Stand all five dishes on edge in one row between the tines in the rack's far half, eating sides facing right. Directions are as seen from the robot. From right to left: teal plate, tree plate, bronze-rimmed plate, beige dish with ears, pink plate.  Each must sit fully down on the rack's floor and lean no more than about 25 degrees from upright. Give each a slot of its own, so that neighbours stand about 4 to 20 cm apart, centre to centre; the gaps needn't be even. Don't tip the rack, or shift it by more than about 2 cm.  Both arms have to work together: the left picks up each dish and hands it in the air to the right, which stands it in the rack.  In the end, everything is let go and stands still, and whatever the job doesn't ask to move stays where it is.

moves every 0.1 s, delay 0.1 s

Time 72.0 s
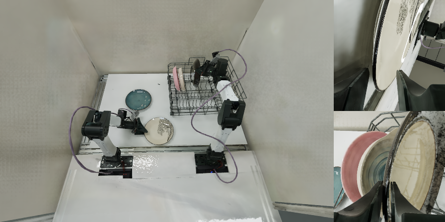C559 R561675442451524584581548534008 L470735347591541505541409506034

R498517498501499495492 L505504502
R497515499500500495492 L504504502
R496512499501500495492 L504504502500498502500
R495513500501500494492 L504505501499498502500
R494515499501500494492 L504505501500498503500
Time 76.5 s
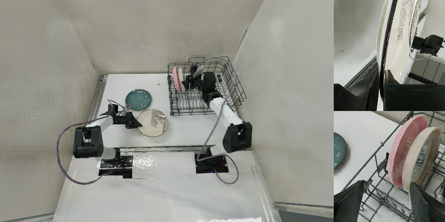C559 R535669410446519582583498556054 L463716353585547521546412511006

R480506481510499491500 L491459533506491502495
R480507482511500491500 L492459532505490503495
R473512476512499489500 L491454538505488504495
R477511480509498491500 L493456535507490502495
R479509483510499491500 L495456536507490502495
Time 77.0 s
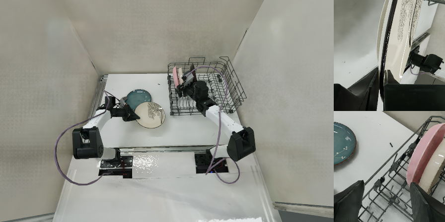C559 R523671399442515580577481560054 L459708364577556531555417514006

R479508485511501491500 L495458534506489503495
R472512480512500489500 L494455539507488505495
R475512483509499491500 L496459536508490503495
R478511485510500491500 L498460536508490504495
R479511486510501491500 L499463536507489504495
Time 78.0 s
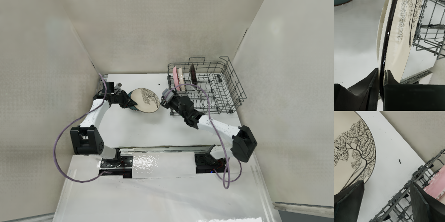C559 R502672382436507577565451559054 L454696382555569547566429526006

R474526483507499489500 L500462531511493502495
R476525485509500489500 L501464527512495500495
R476522486510501489500 L501468521512496498495
R470524481512500488500 L502470518512497497495
R467528482512498486500 L503470518512498497495
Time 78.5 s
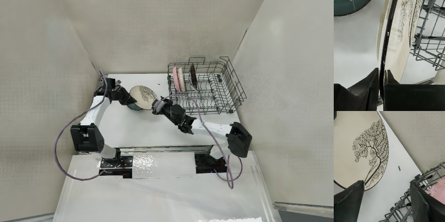C559 R490676373433505574556437554054 L453694386549572549568433530006

R472527490512499487500 L504469518512499496495
R477523496511500489500 L504469518512499497495
R480518499510501491500 L503473516512500497495
R485511499508501495500 L503481512510500498495
R486507501507501497500 L502489507507501498495
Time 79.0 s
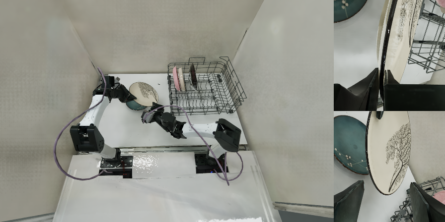C559 R479684368431506572542423548054 L453689389549568554567431528006

R487504503506501498500 L502493502504501499495
R486504504505500498500 L502495500503501499495
R485506503504500498500 L502496498
R486506503504500498500 L501497498
R486507502503499498500 L501500498
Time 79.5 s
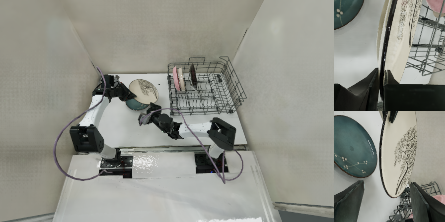C559 R476685368431504572539418542054 L454686391549565558566429524006

R486508502503499498500 L501503498
R489507502 L500505499
R491506501 L499505499
R492505500 L500505499
R493504500 L500505499
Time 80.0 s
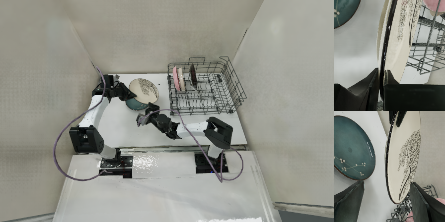C559 R474685369431504572537416540054 L454685391550564558566428523006

R493505500 L499505499
R493506500 L499505499
R494506500 L499505499
R496504499 L500503499
L499502500
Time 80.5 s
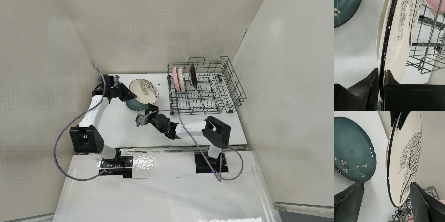C559 R473687369430504572536416540054 L454686391550565558566428523006

R499498500
hold
hold
hold
hold
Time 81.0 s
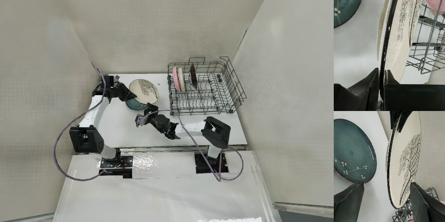C559 R472686369430503571537416540054 L454686391550565558566428524006

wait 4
R496502505
R492503511498500501500
R488504517
R488507522
R493506518
R496507517
R496506515
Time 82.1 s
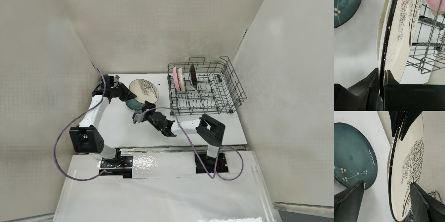C559 R468688374431503572538417540054 L454686391550565558566428524006

R495505515
R497504513
R498503511499499501475
R498501510499499501475
R497500511500499501482
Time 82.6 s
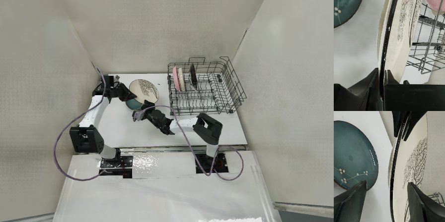C559 R467690378430505572537417541040 L454686390550565557566428524006

R498502512
R498504512
R498503510
R499500507
R500498505
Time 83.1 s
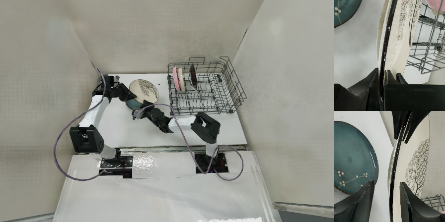C559 R465691381430505572537417542030 L454686390550565557566428524006

R501497504
R501497504
R501497504
R501498504
R500498502
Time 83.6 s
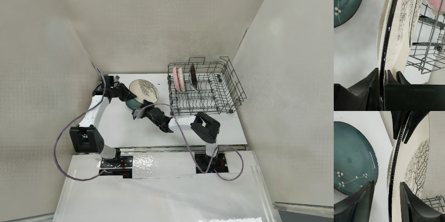C559 R466691382430505571537417542030 L454686390550565557566428524006

hold
hold
hold
hold
R500501500500500500470
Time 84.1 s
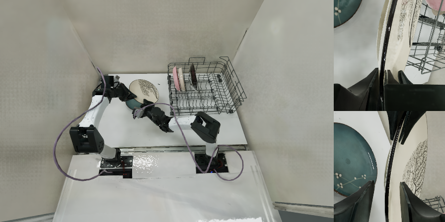C559 R466691382430504571538417542030 L454686390550565557566428524006

R500501500500500500470
R500501500500500500481
R500502499499500500495
R500501499499500500495
R500501499499500500495
L501499500500500500525
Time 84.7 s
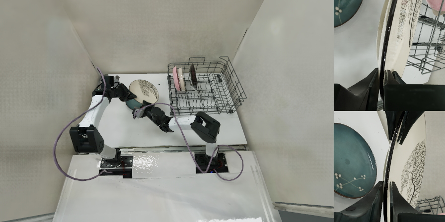C559 R466690382430504571538417541006 L454686390550565557566429524006

L501499500500500500525
L500499500500500500521
R501493501 L499502498
R501492501503500500495 L499502498
R501492501503500500495 L499502498
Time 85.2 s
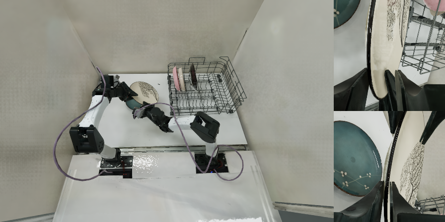C559 R465693382430506571538419544006 L454685391550564558565428523030

R501492500503500500495 L499503498
R501492500503500500495 L494496493
R501493500 L490491488
R501493500 L484483481
R501493500 L480477474
R502485507501500503495 L479480472499501500506
R504477513500501505495 L480489472497502499506
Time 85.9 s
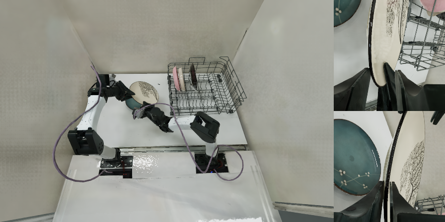C559 R466693382430507571536417544006 L450679389550562560564427523031

R507464521500502507495 L484508478494502499500
R509447528500504511495 L487524483491501498500
R509432530500504515495 L490531488490501498500
R512422528501504518495 L492535490490501497500
R509429516502502517495 L494533491491501498500
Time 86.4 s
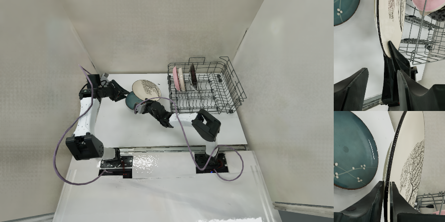C559 R469693391433513573534418547006 L444675385551559563562424521036

R511428513502502517495 L495533493492501498500
R512429514501503517495 L495534495492501498500
R511435513501503516495 L495533496492500499500
R515430513501503517495 L494535497492500498500
R521426513501504517495 L494536497492500498500
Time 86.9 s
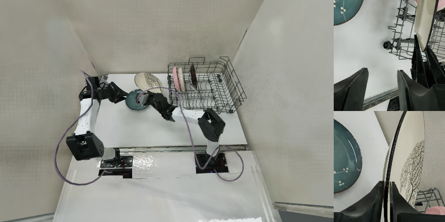C559 R473681397435511575541422547006 L442678385552558562560423522036

R525421515501504518495 L493540498491500498500
R520428510502503517495 L494536497491500498500
R514435505504502516495 L496532496492500499500
R516437502503502516495 L496532495492500498500
R522436504501503516495 L496535495492500498500
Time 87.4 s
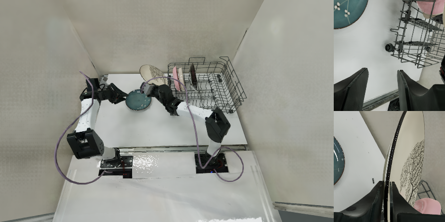C559 R481670403439509579549426547006 L440682387553558562558422523036

R528428506500504517495 L494538496492500497500
R524429505503503517495 L496536495491500498500
R521432503505503517495 L497532494492500498500
R523434501505503517495 L497532494492500498500
R528435501502504517495 L496535495492500498500
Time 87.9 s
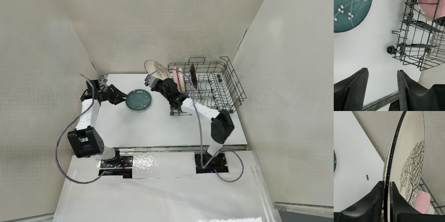C559 R488662406442510581554431547006 L439686388554557562556421524036

R534431502501504517495 L495539495491499497500
R528434501503503517495 L496536494491499497500
R524437499505503516495 L498532493491500498500
R525439497504503516495 L498531493492500497500
R531440498502504517495 L497534494491499497500
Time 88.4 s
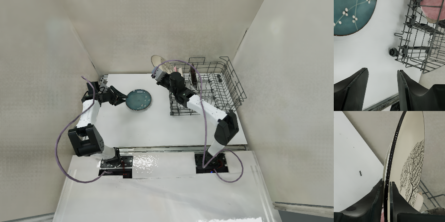C559 R498654409445509583561436547006 L437690389554556563555420524036

R538437499501505518495 L496538495491499496500
R535438499502505517495 L496537494490499497500
R540436500503506518495 L497536494491499496500
R539438499503505518495 L497536493491499496500
R543442500501505519495 L497538493491498495500
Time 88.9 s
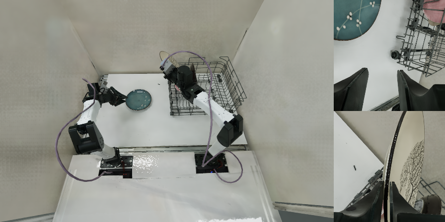C559 R509647411451511586568444546006 L436694391555555563554419525036

R534448498502503517495 L497536492490498496500
R536450499502504517495 L497536492490498495500
R537453499501504517495 L497535493491498495500
R541453501500504518495 L497538493491498495500
R532453499502503517495 L498536492490499495500
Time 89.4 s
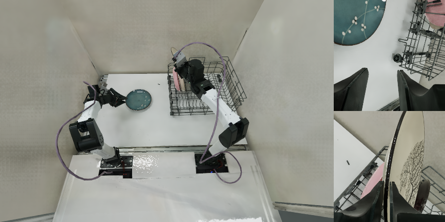C559 R524643415456513589577454545006 L434699393555554563551418526036

R535454500503504517495 L499535492490499495500
R535458501502503518495 L498534492491499495500
R538460503501503519495 L498536492491498495500
R529460500503502517495 L499535490490498495500
R530463504502503517495 L499536490490498495500
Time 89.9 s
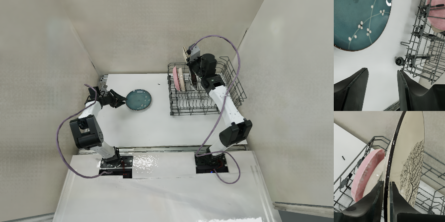C559 R540640419462516591585467541006 L432704394556553563549417527036

R529469507501502517495 L499535490491498495500
R531473510499502519495 L498537490491498495500
R523477511500501516495 L499535489490498495500
R525487516498502516495 L499535490490498495500
R524496519496501517495 L499535490491498494500
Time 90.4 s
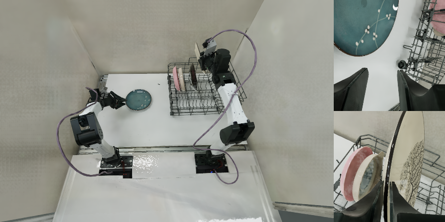C559 R555636422468516593591480535006 L431709396556553564547416528036

R527500521495501519495 L499537489491498494500
R519496518497500517495 L500535488490499494500
R521496518497501517495 L500535488490499495500
R519495519498500518495 L500534489491499495500
R522496521497500520495 L499536489491498494500
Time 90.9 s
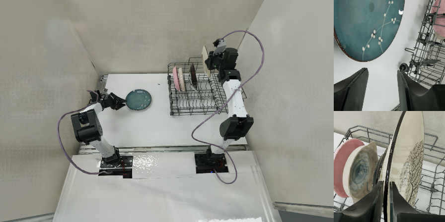C559 R568644428470523593595497531006 L430714397557552564544415530036

R513493517499499517495 L500533488491498495500
R514497518498500517495 L500534487491498494500
R511499516498500517495 L501532487491498495500
R510498516499499517495 L501533487491498494500
R507497516499499516495 L501533486490498495500
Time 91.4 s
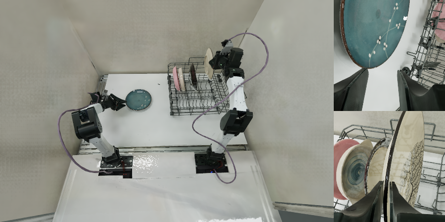C559 R577651434470527591595514527006 L428719399557550565541414530036

R505492513501499514495 L502530485490499495500
R503488512502499512495 L502529485491499495500
R500485510503499511495 L502529485491499495500
R498484509504498510495 L502529485491499495500
R499486509504498510495 L503529484490499495500
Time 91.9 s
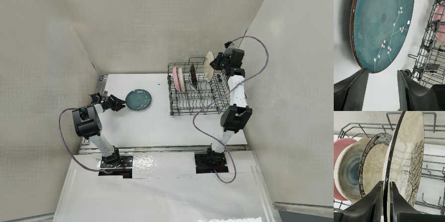C559 R580657437468530590594524525006 L427722400557549566540413530036

R500488509503499510495 L503528483490499495500
R501488510503499509495 L503528483490499495500
R501487511504499509495 L503529483490499495500
R499485510504499508495 L504528483490499495500
R497482507505499508495 L505526482490499495500
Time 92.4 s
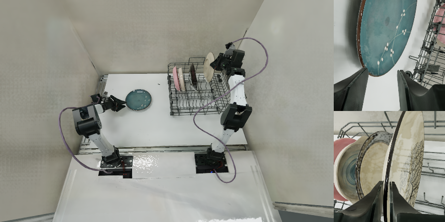C559 R582660439467531589593529523006 L426725401558549566539413530036

R496478506506499507495 L505524482490499495500
R495477505506498506495 L505522482490499496500
R495477505507498506495 L505523482490499496500
R496477505507498506495 L505523481490499496500
R496480505506499505495 L504521483491499496500
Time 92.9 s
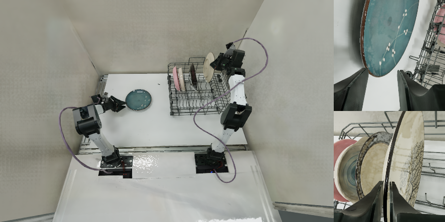C559 R582660440467530589592532524006 L427727400558549565537413532036

R498485504504499503495 L502513489493499497500
R499491503503500502495 L501505495497500499500
R500499502 L501500498
R501505500
R501508500
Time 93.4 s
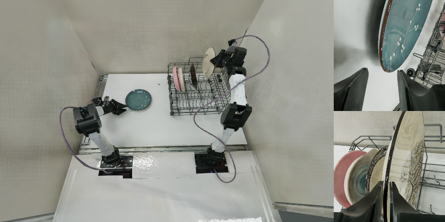C559 R581653441464523591590533527006 L427731396559552562534414538036

R501509499
R501509499
R501509499
R501508499
R501504499
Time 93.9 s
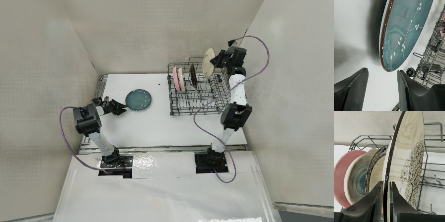C559 R581655441464524590590534527006 L427731396559552562534415539036

hold
hold
hold
R501507501499500498495 L502501502501501500500
R501515502499499497495 L504503504501502499500
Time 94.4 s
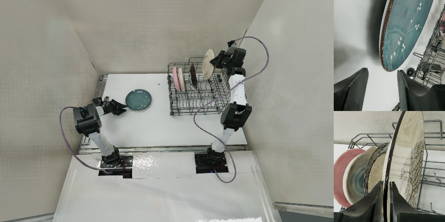C559 R581656441464524590590534526006 L427731396559552562534415539036

R500525502499499497495 L507506506
R500533503499499496495 L508508507501502498500
R500533502500499496495 L510509510
R499525502503499495495 L511507512
R499517502506499494495 L511505514
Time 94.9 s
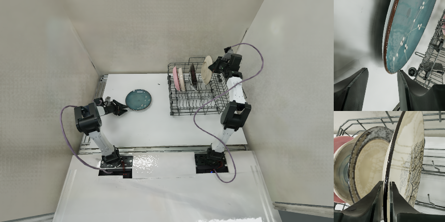C559 R582670441465531588591535524006 L429734396561551561535414538036

R498514502507499493495 L510504516
R496511501508499491495 L510504517
R494508501508498490495 L508503518
R492499500508498491495 L505502517
R489494500508497491495 L502501518
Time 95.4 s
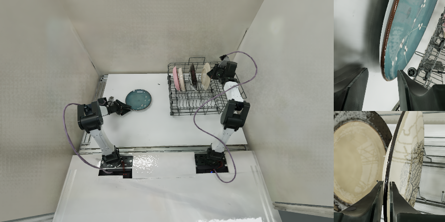C559 R583684441468535588593530522006 L434735398563550559533414538036

R488490501509497491495 L501501518501497502500
R488490500508497490495 L501502518501497502500
R489490499507498491495 L501503517
R490491498506498492495 L501503516501497502500
R491493497505499493495 L501503515501497502500
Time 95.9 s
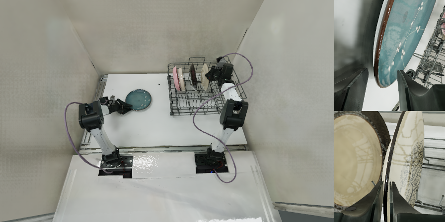C559 R581687442469534589595521525006 L436736400563550559533413537036

R492494496504499493495 L501503516501497502500
R491496495503499493495 L501502516501498501500
R492497495503499493495 L501503516501497501500
R493496495502499494495 L500502515501497502500
R495496496502499495495 L499501513501497502500
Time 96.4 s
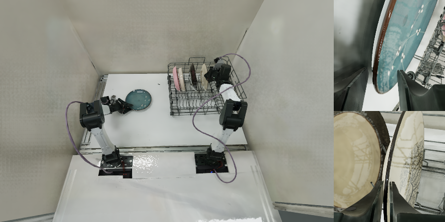C559 R579688442470533590595516526006 L437736402563550559533413538036

R495495496501499496495 L499501512501497502500
R495495496501499497495 L498501512501497502500
R495495496501499497495 L498501512501497502500
R495495496501499497495 L498501510
R496495496 L498501507
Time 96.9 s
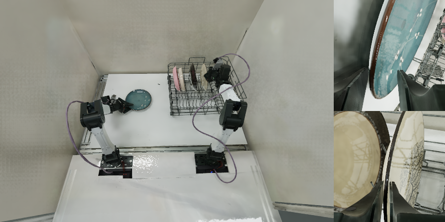C559 R579688442470533590595514526006 L437736404562550560533414538036

R497495496 L498501503
R499495497
R500495497
R500495498
R500496499
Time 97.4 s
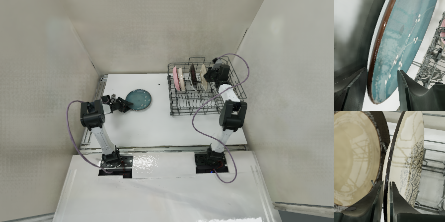C559 R578688441471534590596511527006 L436736405561550561534414538036

R499496500
R500497501
R500497501
R500497501
R500497501
R500497501
R500497501
R500497501
R500497501
R499497501
R500497501501500500518 L500501499500501500464
R500497501501500500518 L500501499500501500464
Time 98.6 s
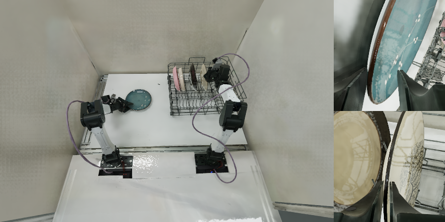C559 R578688441471534589596511527006 L436737405561550561534414538030

R500498501500500500516 L500500499500501500477
R501512499495501501500 L501497500501500499493
R502527499491502501500 L501497500500500499493
R502536497488502501500 L501497500500500499493
R502536497488501501500 L501497500
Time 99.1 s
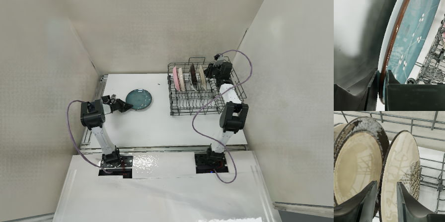C559 R578678442470524592595507529023 L436738405561551561534414538008

R504527492489501501500 L501492501503501498493
R506515487491501501500 L501486502506502496493
R508495480494501500500 L501475503512504493493
R509478475497500500500 L502465505518505489493
R496470469501498497500 L503452504518506490493
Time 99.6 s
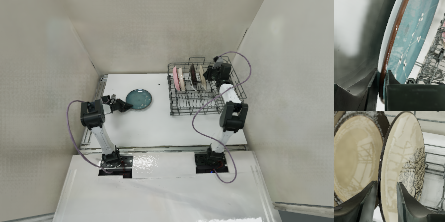C559 R578684440470533589595512528023 L436737405561550561534413537008

R482464465506495494500 L504442503516506491493
R469467464508493492500 L506433502514507493493
R461481464508492491532 L512424501514508496493
R470493476505494493532 L512429501514508497493
R472499478505495492523 L514430501513508499493
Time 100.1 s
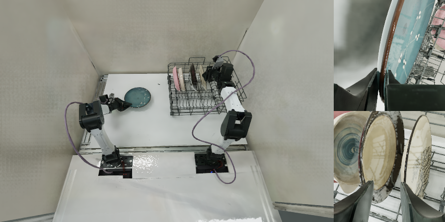C559 R571673428466530589594505534042 L435730405562546564530411535008

R474496479507496491500 L515433501512508501493
R476494480508496492500 L516441500510508502493
R470488476510494491500 L519442497510508505493
R470485476513494491500 L519443496510507509493
R468489473513494490500 L519444493509506511493
